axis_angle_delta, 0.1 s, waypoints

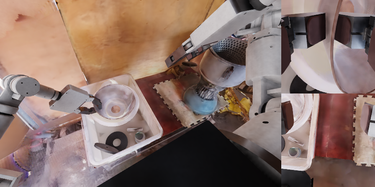R 380 -399 657, 56 3 -83, -1 -100 -5, 101. L 609 -8 265, 9 -52 -85, -5 -86 51, 14. Base. Head -29 48. Camera 54 -29 956, 58 -32 -75, -48 -88 0

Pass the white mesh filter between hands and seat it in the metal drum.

right position: 0.0 0.0 0.0
left position: -0.2 0.2 -0.1; rotation: 0.90 -0.29 -0.33 0.9; gripper: 1.5
head: 0.4 0.0
